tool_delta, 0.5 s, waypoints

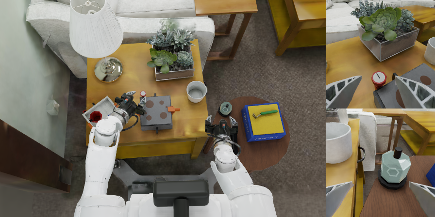R 256 1377 462, 9 53 84, 100 -4 -8, 93. L -128 1297 549, 39 50 77, 89 0 -45, 50. Camera 1423, -1 94 35, 100 1 0

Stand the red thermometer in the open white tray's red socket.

R508529508497484507493 L499500500500500500499
